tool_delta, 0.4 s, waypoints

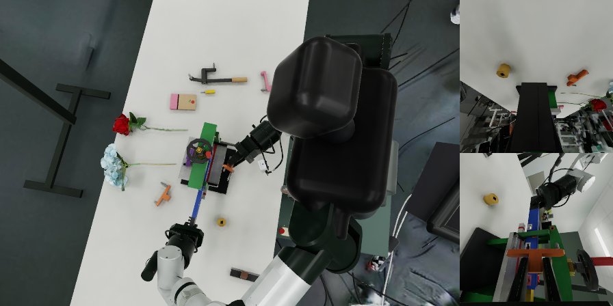R 11 1062 207, -76 20 -62, -27 -96 3, 20. L -136 1098 -16, 12 87 48, -97 1 23, 22. Camera 1250, 0 97 22, 100 0 0

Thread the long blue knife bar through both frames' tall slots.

R500500500500500500480 L488498509500503499478
